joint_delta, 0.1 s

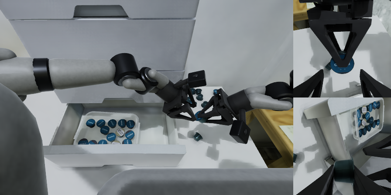R joints -13 107 -20 -147 -28 -37 -16, 338 -121 223, 11 66 -74, 19 72 67, 25. L joints -62 49 -74 -123 40 19 -39, 349 -85 239, -20 -76 -62, -97 24 2, 53. Torso joints 587. Base. Camera 64 61 596, 70 0 -72, 0 -100 0

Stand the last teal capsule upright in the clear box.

R500500500500500500500497 L504489498506501506503501 B500500500
